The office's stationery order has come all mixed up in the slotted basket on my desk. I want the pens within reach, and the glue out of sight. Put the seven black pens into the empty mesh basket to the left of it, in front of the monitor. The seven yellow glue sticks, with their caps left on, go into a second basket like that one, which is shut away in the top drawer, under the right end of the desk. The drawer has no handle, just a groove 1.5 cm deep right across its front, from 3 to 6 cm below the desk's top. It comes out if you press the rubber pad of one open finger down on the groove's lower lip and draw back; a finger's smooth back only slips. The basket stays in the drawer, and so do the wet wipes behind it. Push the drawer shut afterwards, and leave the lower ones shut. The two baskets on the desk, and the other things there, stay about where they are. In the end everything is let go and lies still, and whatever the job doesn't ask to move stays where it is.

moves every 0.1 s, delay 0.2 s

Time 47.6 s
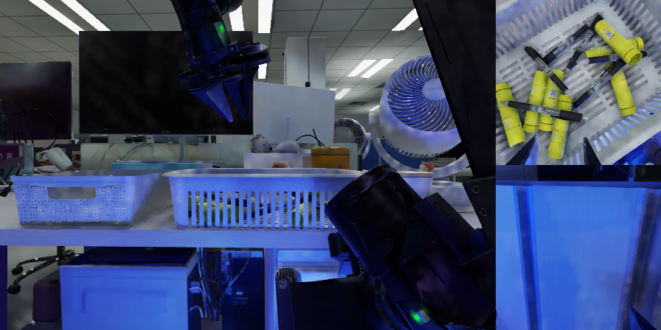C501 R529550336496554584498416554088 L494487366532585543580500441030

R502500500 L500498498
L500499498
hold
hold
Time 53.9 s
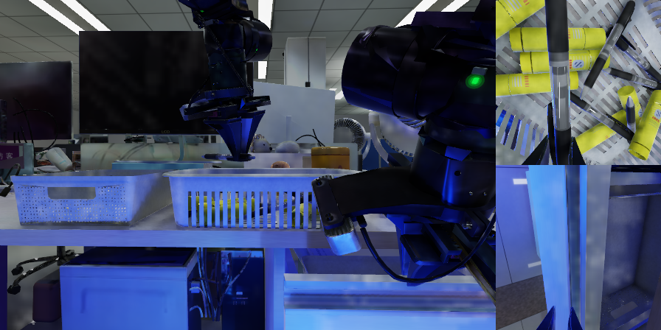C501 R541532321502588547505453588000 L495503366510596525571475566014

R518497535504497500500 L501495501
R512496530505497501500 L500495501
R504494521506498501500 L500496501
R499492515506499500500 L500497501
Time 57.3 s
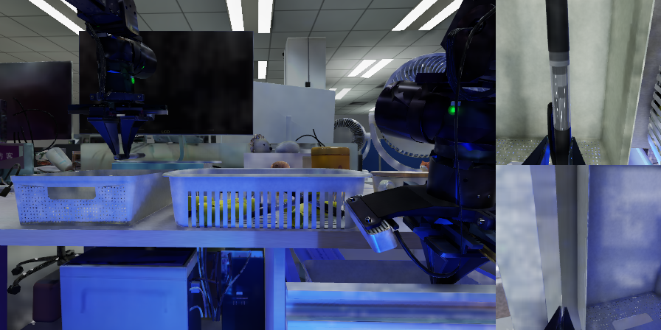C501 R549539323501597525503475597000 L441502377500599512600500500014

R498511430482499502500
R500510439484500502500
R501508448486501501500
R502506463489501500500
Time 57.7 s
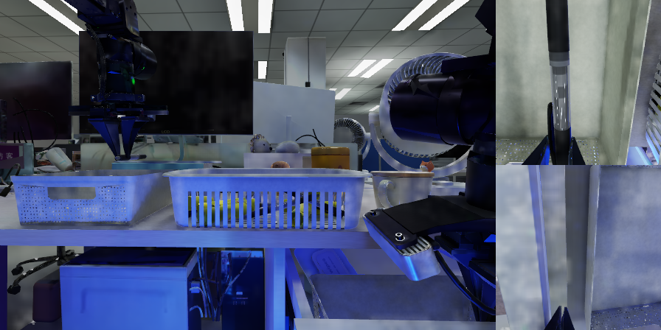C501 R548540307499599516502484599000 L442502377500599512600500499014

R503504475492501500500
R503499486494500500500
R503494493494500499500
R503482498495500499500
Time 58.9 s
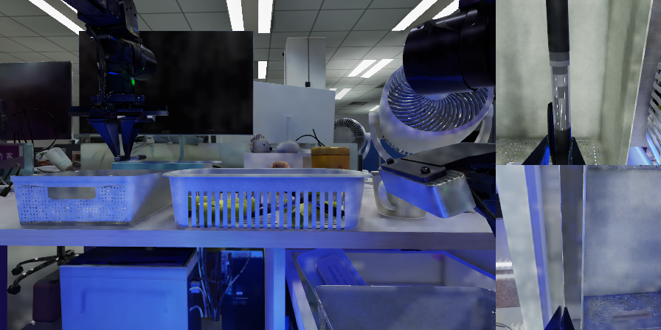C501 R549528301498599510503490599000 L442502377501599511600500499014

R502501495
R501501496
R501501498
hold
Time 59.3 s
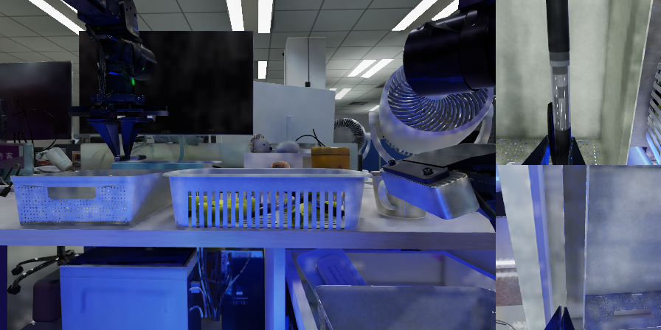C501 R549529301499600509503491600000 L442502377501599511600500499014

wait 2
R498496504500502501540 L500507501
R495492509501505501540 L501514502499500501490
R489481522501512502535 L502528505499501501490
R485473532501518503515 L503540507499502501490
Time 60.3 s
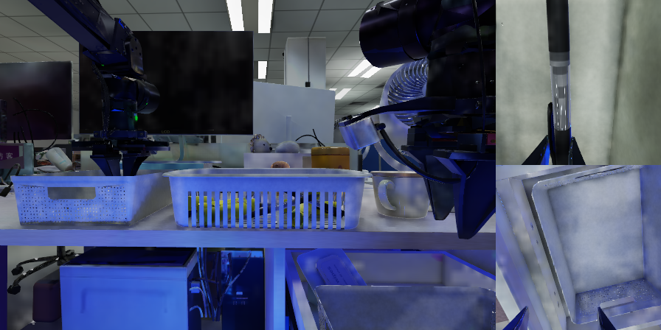C501 R542516316498599512529489595044 L442519376500600506600501498014

R485463548500536506500 L501504504
R485466549501537507500 L501501502
R486475552501540508500 L501500501500500500514
R487482555501543509500 L501500501500500500510
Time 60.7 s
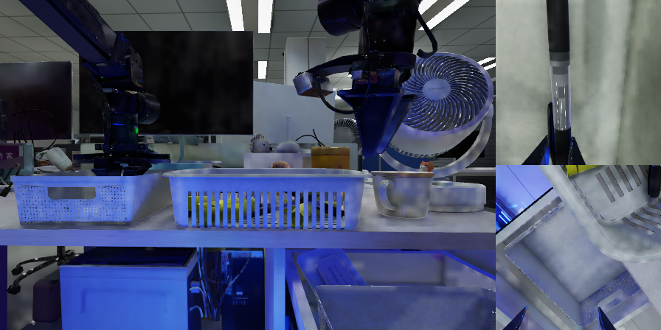C501 R535500337497599516567490574044 L442524377500600507600500497014

R489493559501546510500 L501498501500500500507
R491500561502549510500 L501496501
R494505552502544510500 L501485501
R497507542502538509500 L501475501501500500500
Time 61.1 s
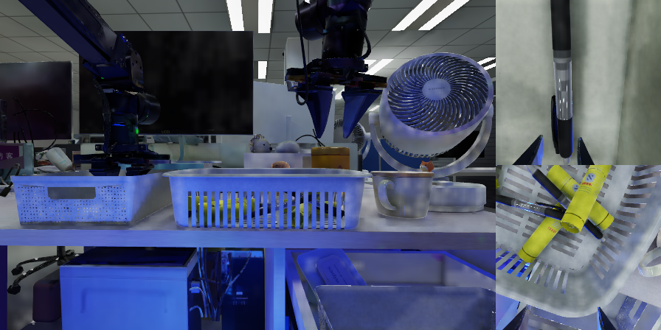C501 R529495364496598520598500520044 L442523378500600507600500497023

R499504528501526507500 L500460500503500500500
R500502518501517504500 L500450498504500499500
R500499508501509502500 L500455497504500499500
R500498503501504501500 L500467496
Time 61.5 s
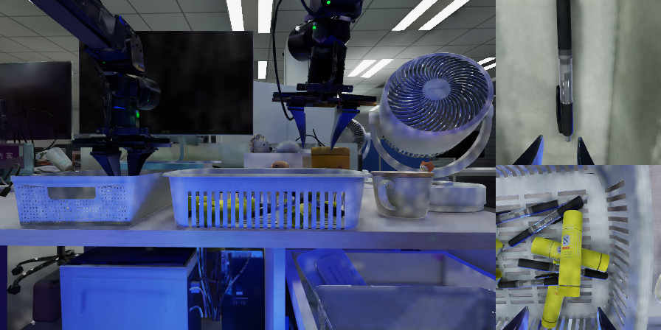C501 R528499376496597522599507485044 L442514378500600509600500496023

R499497502 L500485496
R499497502 L500495497
R500497502
R500498501
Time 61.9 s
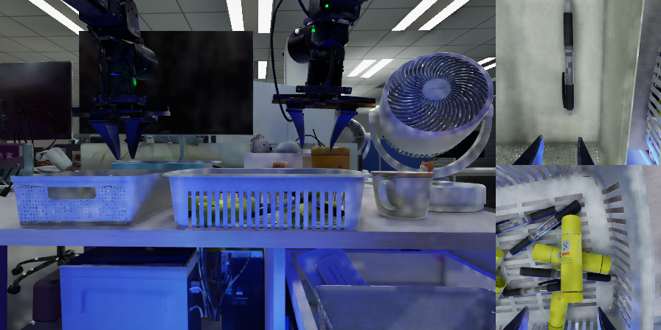C501 R528499377496597522598508480044 L442502378501599513600500496023

R500498501
R500498501
R500498501
R500498501
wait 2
R500505502500499499500
R499511503498498498500
R499527504495496496500
R500541504491495495500
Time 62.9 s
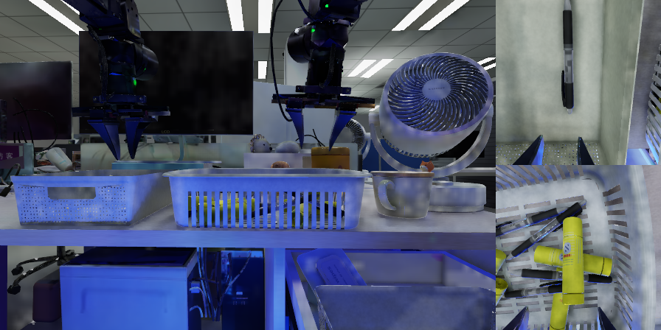C501 R527499378496597523598509480044 L442502378501599512600500496023

R500545503491495495500
R501540502492495495500
R501528502496497497500
R502522501498498498500
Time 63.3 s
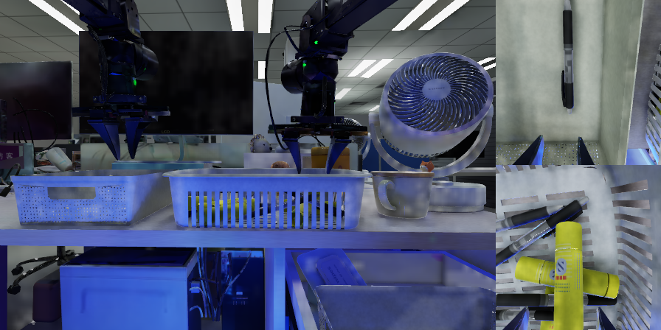C501 R527514379500599513599502485044 L442503378501599512600500496023

R501514501
R501508502
R502504501
R502503500
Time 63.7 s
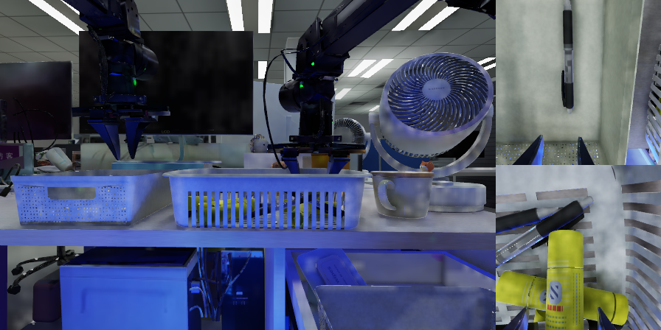C501 R527520380501599512599501486044 L442503378501599512600500496023

R502503499
R502503499
R502503499499500499460
R501503499499500499460
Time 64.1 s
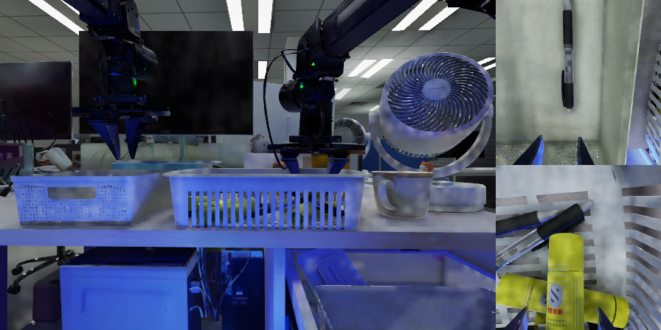C501 R527520380501599512599501486044 L442503378501599512600500496023

R501503499499500499469
R500502499499500500477
R500493499500500500477
R500484498501500500477
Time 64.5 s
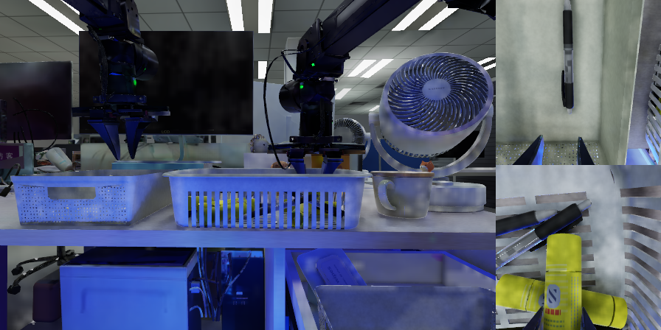C501 R527520380501599512599500486023 L442503378501599512600500496023

R500462498506500502490
R499444498512500504490
R498444499513500505490
R498457500511500505490
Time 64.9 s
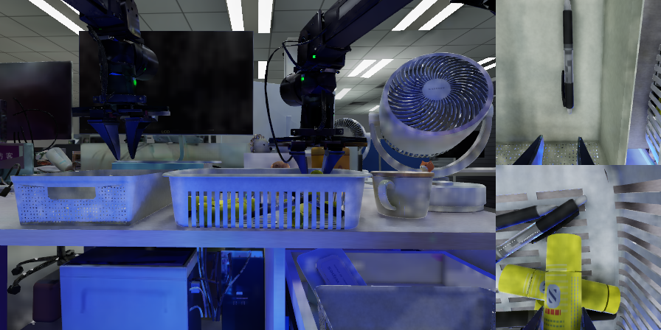C501 R528510379500599516599502486023 L442503378501599512600500496023

R498481500505500502490
R498492500
R498494501
R498495501
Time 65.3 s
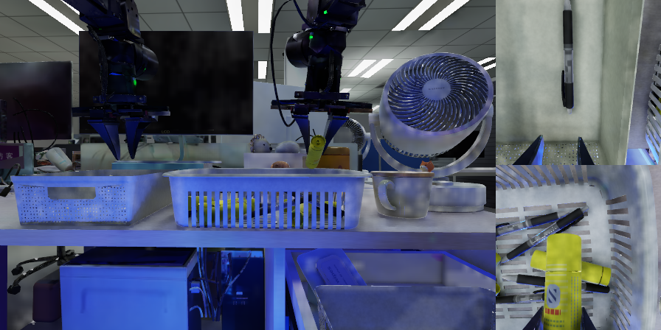C501 R528501379497597524599506487023 L442503378501599512600500496023

R499495501
R499495501
R499495501
R499496501
R499496501
R499497501
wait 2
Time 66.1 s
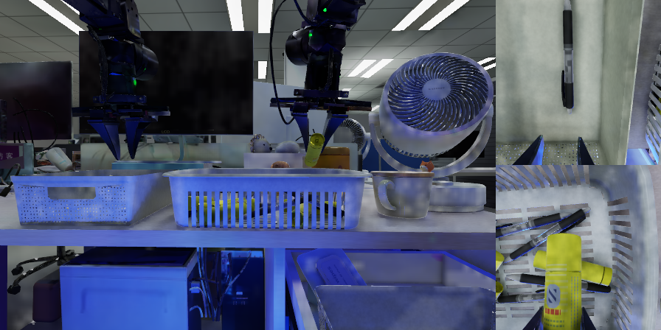C501 R527500379497597525599506487023 L442503378501599512600500496023

hold
R499498496501500501490 L505498501502499501506
R498497493 L510498502503499501506
R496493483504499501490 L523495504506498502500
R494491473505499501490 L532490506509497502500
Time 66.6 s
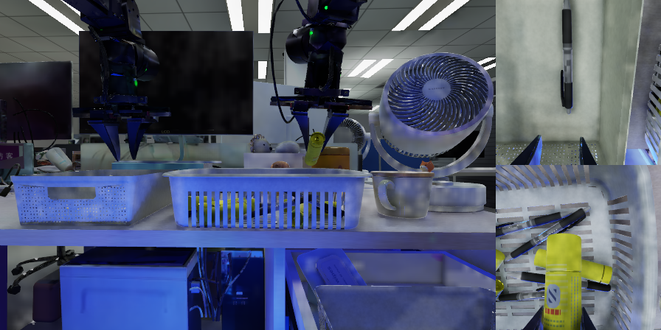C501 R527499378497597526599507487023 L444503378500599512600500497027

R496485458508499502490 L547487506512496502500
R500483449509499502490 L556484505515494501500
R508487441509499503490 L562486502516493500500
R512492438509499503490 L563489500516493499500
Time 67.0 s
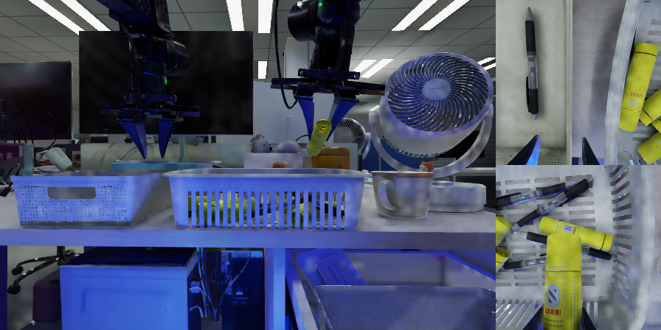C501 R526494363495595532599509490023 L458501378497598522600503499029

R517504439508499503490 L561493497516492497500
R518513442508499503490 L559498494515492496500
R514531457507500502490 L549501493512493496500
R509544470506500502490 L541500494511494496500
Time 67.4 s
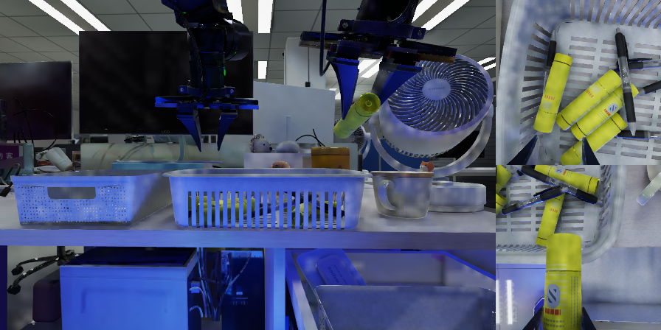C501 R532491337490590542599514494023 L484499376496592539600502505029

R504558486504501502490 L526501497507495498500
R502564495503501502490 L514500500505495499500
R501558499503501501490 L505498502504497499500
R502550499 L499497504503498500500
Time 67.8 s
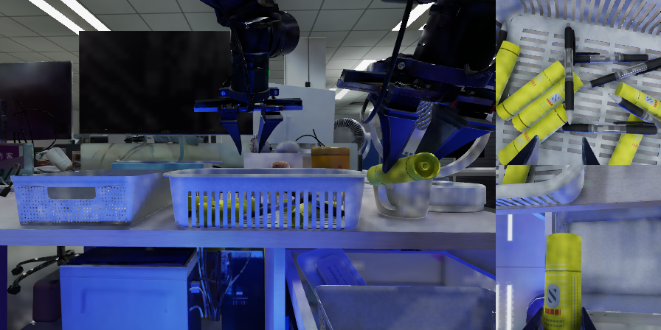C501 R536510324488588546599516495023 L499500372498588548599497510029

R501532500 L499496504
R501520500 L499494504503499500500
R501509501 L498495503
R501506500 L499496503
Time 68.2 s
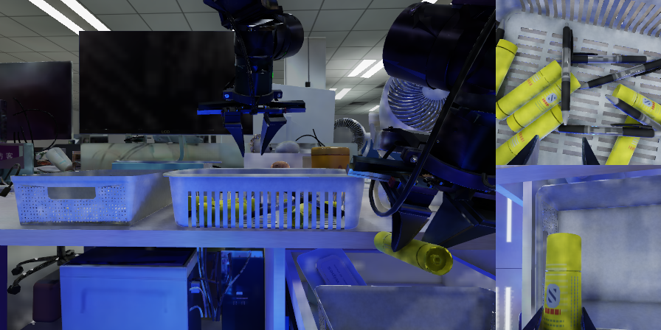C501 R537527323488587548598517495023 L500501372497587548599497511029

R501504500 L499496502
R501504500 L500496502
R502504500 L500496501
R502504499
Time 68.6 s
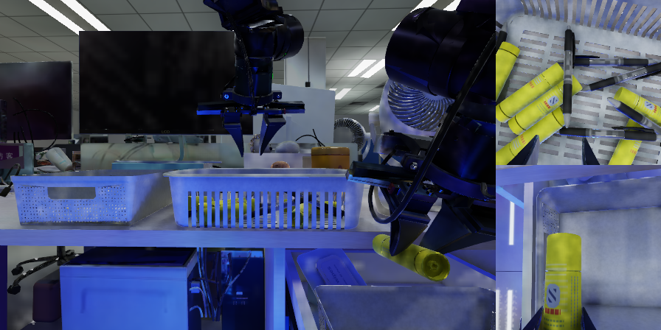C501 R537528323487586549598518495023 L499501373496587550599497512029

R501503499
R501502500
hold
hold
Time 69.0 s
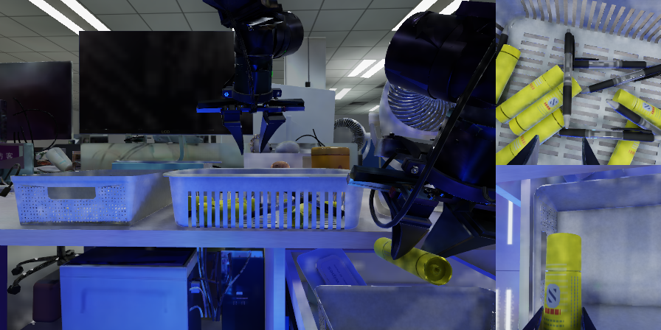C501 R538529323488587549598517495023 L499500373496586550599497512029

hold
R498507504 L500506503499500499500
R496515509 L500511506
R493532517 L500524512497499499500
R490544522 L500537517495499498500
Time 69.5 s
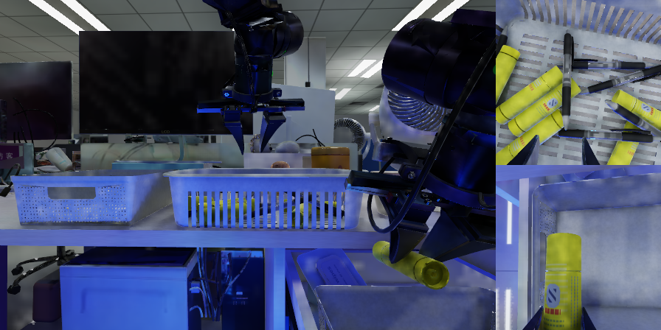C501 R537531324488587548598516495023 L499500373497586551599496512029

R491553520 L499543517494499499500
R492554518503498503490 L499538516495500499500
R495547514503498503490 L501526513
R496538511503499503490 L503520508
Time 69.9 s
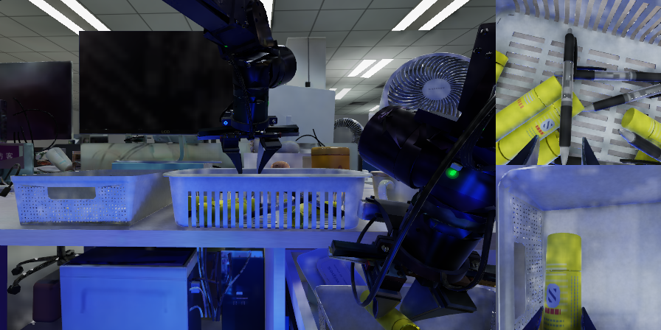C501 R536553330490588546599515493023 L498513380496588546599496516029

R495524509503499502490 L503513504
R495514507502499502490 L502510503
R496505505 L501509501
R498502501 L500507500
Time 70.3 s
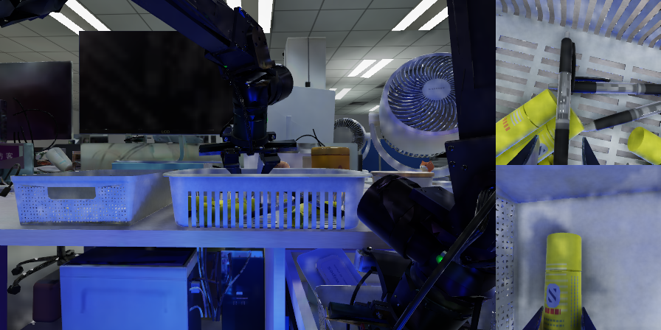C501 R535565332489587548598516494023 L498517382497589546599495515029

R498501499500499501514 L501505500
R498501499499498500511 L501506499
R499499498499498500508 L500506499498501499471
R500498497 L500506499498501500471
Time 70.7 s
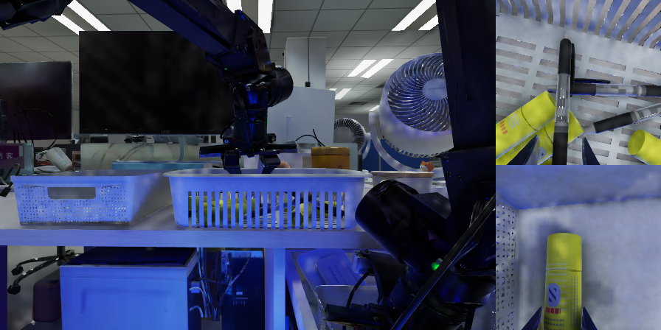C501 R535565334488586549598517494033 L499517383497588547599495515029

R500484495 L500505500499500500485
R499472494 L500502499
R499454491 L500497498
R501444487 L500493497
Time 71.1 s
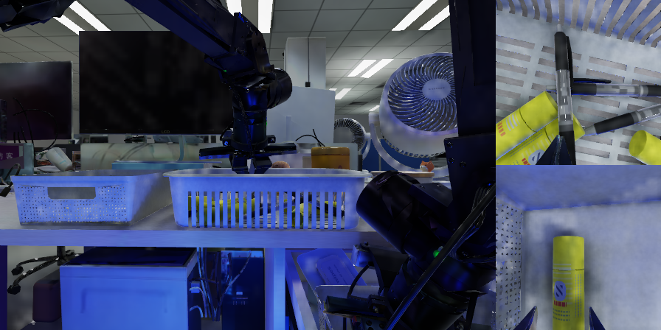C501 R535561333487586549598518495033 L498518383498589546599495515000

R506441480 L501479495501500499500
R511444472496501498500 L501466493503500498500
R512461473496501498500 L501453492505500496500
R511477478496501498500 L501447492506499495500
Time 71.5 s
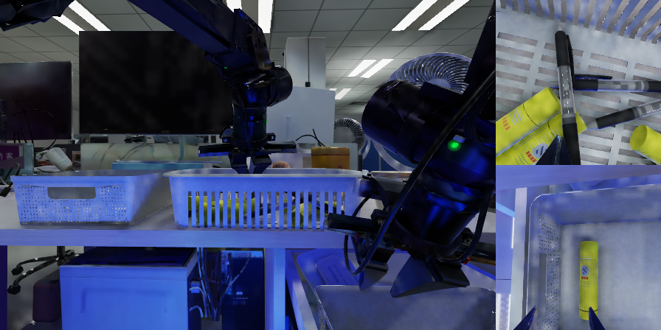C501 R534538330485585551598519497033 L498516381498589545599495514000

R508492487497500498500 L499459493505499497500
R504498494 L498473494503499498500
L498487497
L498493499
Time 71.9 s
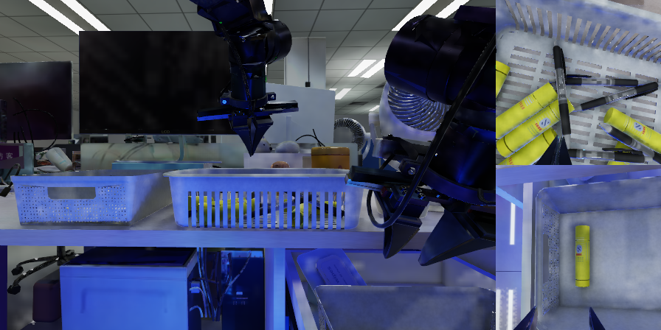C501 R537529323486586549598518495033 L499499379503586551599489513000

L498494500
L498494500
L498494500
L498494500
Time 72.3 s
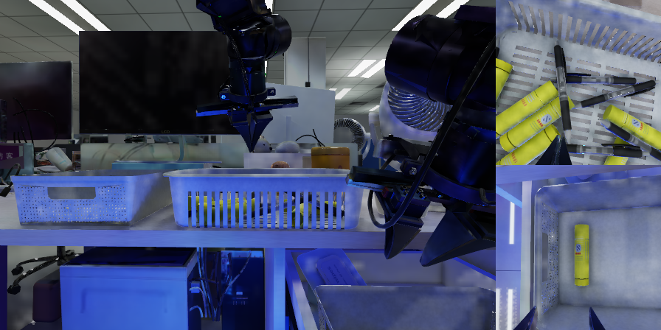C501 R537529323487586548598518495033 L499499378503586550599489513000

L499496500
hold
hold
hold
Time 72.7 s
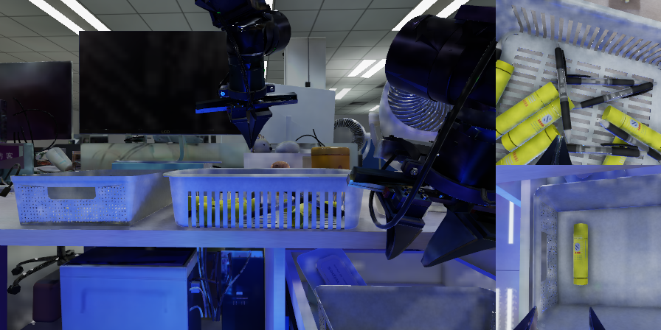C501 R538529323487587548598517495033 L499498378503586551598489514000

L499501497498498497530
L498501494495496494530
L498502491491493489520
L497504487488490486500
L498504487488491487500
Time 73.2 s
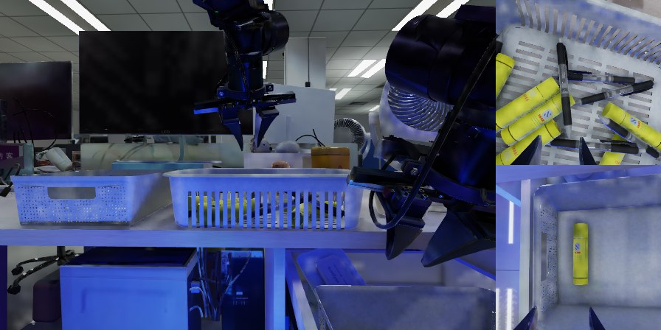C501 R538529323487587548598517495033 L498498376505588547597484520029

L499502489489492489500
L500501493493496493500
L501501495497499497500
L501500498
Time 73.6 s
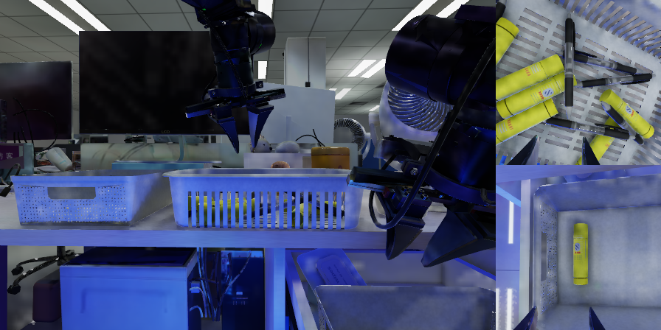C501 R538529323487587548598517495033 L497499373512592537591475533029

L502500500
L502500500
L502500500
L502500500
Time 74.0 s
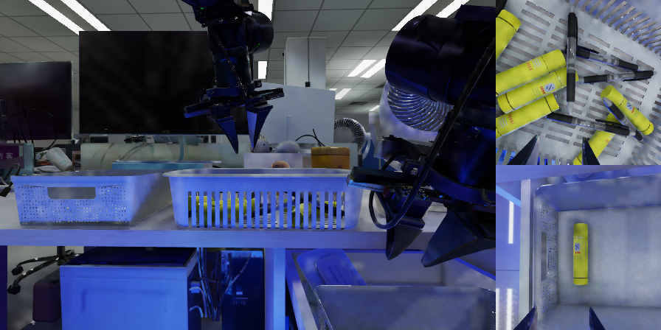C501 R538529323487587548598517495033 L497499372512592537591475533029

hold
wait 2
L502505503
L503511505
L505526511499500500500
